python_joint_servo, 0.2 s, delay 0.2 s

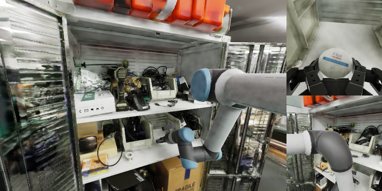R joints -196 1 74 -218 -80 -11, 804 -40 44, 81 -5 -59, -3 -100 5, 60. Camera 183 437 527, 87 -45 -20, -45 -89 2
arm.servo_j([-3.414, 0.016, 1.285, -3.804, -1.402, -0.185])
arm.gripper.move(0.060)

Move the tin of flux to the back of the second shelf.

arm.servo_j([-3.413, 0.145, 0.928, -3.598, -1.444, -0.092])
arm.gripper.move(0.020)
